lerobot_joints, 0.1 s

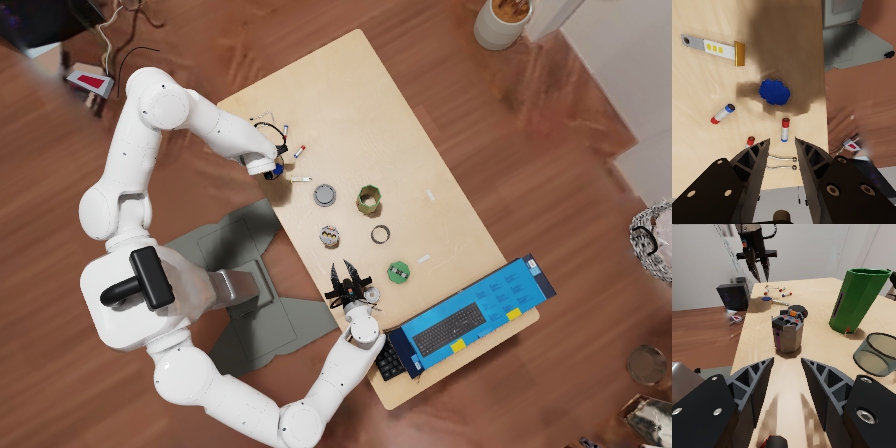R joints -24 -34 -12 -77 56 -15 49, 423 -119 69, 7 86 -51, 100 -9 0, 36. L joints -33 -59 77 -110 -45 33 -27, 365 318 71, 8 31 -95, -98 18 -3, 29. Camera 388 -162 1407, 6 12 -99, 90 -43 0
{"right_j1.pos": -23.6, "right_j2.pos": -34.1, "right_j3.pos": -11.9, "right_j4.pos": -76.9, "right_j5.pos": 55.9, "right_j6.pos": -15.3, "right_j7.pos": 48.7, "right_grip.pos": 43, "left_j1.pos": -33.4, "left_j2.pos": -59.4, "left_j3.pos": 77.0, "left_j4.pos": -109.6, "left_j5.pos": -45.0, "left_j6.pos": 32.8, "left_j7.pos": -27.5, "left_grip.pos": 35}

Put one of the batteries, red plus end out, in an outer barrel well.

{"right_j1.pos": -23.6, "right_j2.pos": -34.1, "right_j3.pos": -11.9, "right_j4.pos": -76.9, "right_j5.pos": 55.9, "right_j6.pos": -15.3, "right_j7.pos": 48.7, "right_grip.pos": 42, "left_j1.pos": -33.4, "left_j2.pos": -60.2, "left_j3.pos": 78.2, "left_j4.pos": -110.2, "left_j5.pos": -43.0, "left_j6.pos": 31.9, "left_j7.pos": -27.2, "left_grip.pos": 35}
